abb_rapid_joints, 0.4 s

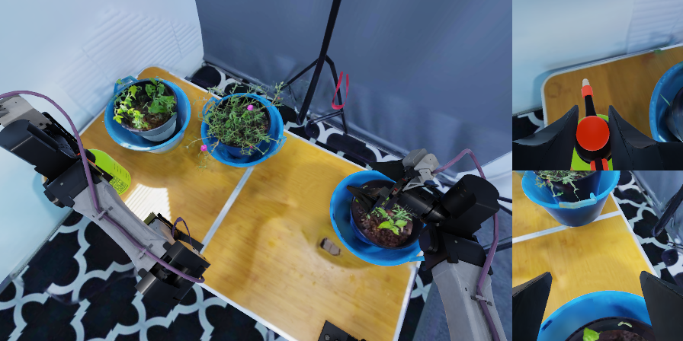R joints 11 85 64 0 -60 -18, 357 -97 252, 30 94 -18, 95 -30 -2, 87. L joints 81 44 50 -20 5 3, 63 599 287, 25 94 -25, 96 -27 -3, 30. Camera 31 16 806, 35 20 -92, 49 -87 0
T_ROB_R: MoveAbsJ [10.9,84.5,63.6,-0.5,-59.7,-17.8], vmax, fine, tool0;
T_ROB_R: g_MoveTo 86.9;
T_ROB_L: MoveAbsJ [80.6,44.2,50.2,-20.4,5.4,2.9], vmax, fine, tool0;
T_ROB_L: g_MoveTo 29.7;

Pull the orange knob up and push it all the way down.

T_ROB_R: g_MoveTo 86.5;
T_ROB_L: MoveAbsJ [81.0,51.2,68.0,-33.1,5.6,1.7], vmax, fine, tool0;
T_ROB_L: g_MoveTo 0.0;
